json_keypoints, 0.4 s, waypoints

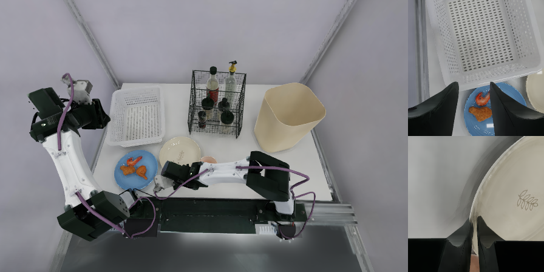R 159 120 24, 32 43 -85, 85 27 46, 4. L 281 406 287, 81 -7 -58, -5 -100 4, 37. Camera -123 10 837, 51 2 -86, 2 -100 -1
{"right": {"points": [120.1, 68.5, 125.2, 148.6, 116.4, 18.2, 168.5, 122.7, 29.0]}, "left": {"points": [183.7, 414.3, 356.1, 279.9, 377.9, 288.1, 283.0, 434.3, 285.7]}}

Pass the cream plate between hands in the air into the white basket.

{"right": {"points": [104.1, 65.7, 160.5, 132.3, 111.8, 52.9, 149.3, 117.7, 61.7]}, "left": {"points": [120.0, 306.6, 375.4, 205.0, 262.5, 297.8, 192.1, 312.2, 275.7]}}
